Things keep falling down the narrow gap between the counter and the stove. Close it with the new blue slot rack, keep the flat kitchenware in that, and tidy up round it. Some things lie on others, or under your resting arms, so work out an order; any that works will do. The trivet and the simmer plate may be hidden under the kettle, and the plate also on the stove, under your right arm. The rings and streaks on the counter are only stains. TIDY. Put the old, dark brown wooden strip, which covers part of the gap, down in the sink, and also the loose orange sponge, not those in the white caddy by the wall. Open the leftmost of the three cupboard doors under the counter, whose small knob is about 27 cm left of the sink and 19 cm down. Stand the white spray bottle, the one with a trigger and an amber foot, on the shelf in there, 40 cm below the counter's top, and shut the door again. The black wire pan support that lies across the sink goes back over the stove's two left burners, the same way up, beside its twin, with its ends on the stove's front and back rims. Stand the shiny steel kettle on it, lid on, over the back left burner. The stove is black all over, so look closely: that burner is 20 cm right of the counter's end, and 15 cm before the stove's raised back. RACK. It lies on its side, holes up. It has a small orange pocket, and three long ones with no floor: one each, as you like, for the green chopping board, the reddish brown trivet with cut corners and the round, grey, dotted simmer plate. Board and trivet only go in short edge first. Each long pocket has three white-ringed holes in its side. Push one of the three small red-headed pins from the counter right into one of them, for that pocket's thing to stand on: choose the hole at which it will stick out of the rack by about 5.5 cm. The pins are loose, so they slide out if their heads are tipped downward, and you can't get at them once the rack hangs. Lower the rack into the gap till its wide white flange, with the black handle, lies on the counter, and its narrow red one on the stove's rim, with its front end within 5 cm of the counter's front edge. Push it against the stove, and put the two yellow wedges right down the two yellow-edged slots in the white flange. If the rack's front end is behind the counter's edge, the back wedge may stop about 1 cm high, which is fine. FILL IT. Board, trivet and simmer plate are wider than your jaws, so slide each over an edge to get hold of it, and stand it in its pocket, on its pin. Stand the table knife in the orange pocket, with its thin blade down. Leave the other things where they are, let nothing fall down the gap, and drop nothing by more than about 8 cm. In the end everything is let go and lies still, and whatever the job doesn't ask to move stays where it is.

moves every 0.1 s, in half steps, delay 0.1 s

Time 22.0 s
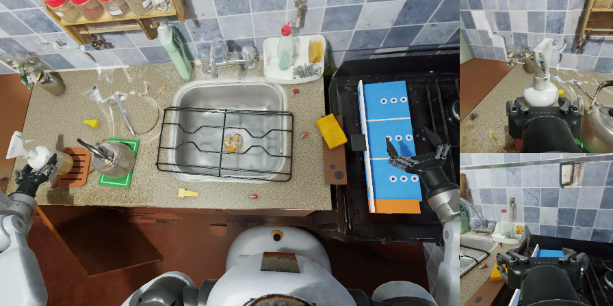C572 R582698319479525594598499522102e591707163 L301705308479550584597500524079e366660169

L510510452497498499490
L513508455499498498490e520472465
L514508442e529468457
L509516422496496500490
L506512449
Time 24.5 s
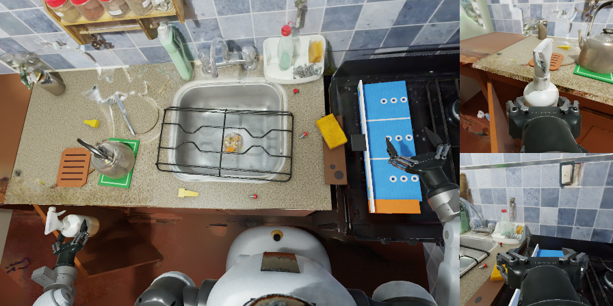C572 R582698319479525594598499522102e591707163 L313744257468552579593500537079e399669141

L513554490
L513564494502498499490
L518582492e515544509
L516556491
L514552496499498498490
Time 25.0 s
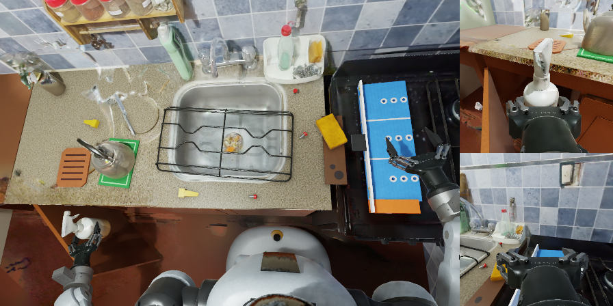C572 R582698319479525594598499522102e591707163 L315758255467552579592499539079e401678142

L515562500
L522582499499498498490
L514556496
L513554499
L515564504
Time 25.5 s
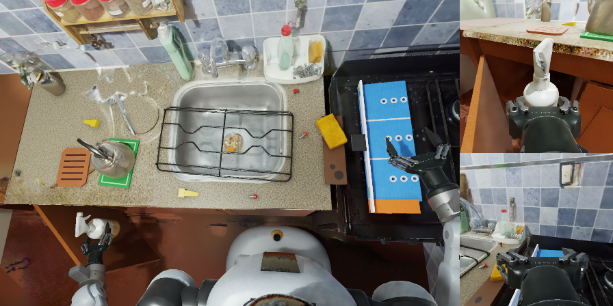C572 R582698319479525594598499522102e591707163 L316771255465550579591500541079e402685146

L520580506499500498490
L514554503
L512552503
L514564507498500501490
L520580511
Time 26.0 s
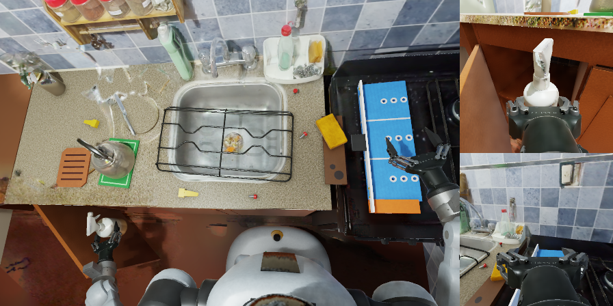C572 R582698319479525594598499522102e591707163 L319787257464550579591500542079e403694151

L514552507
L512550508500500500490
L513562514
L521578519497500499490
L517550508
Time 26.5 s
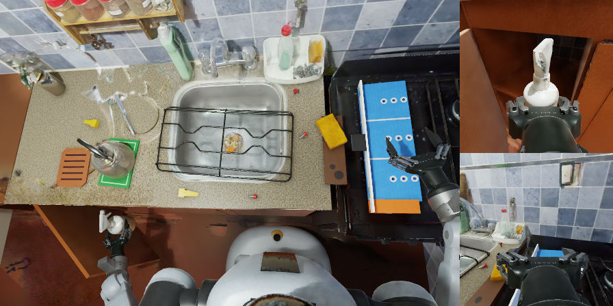C572 R582698319479525594598499522102e591707163 L321803260463550578590500543079e402704160

L502536525
L494540546
L499536548
L493524549
L482520554
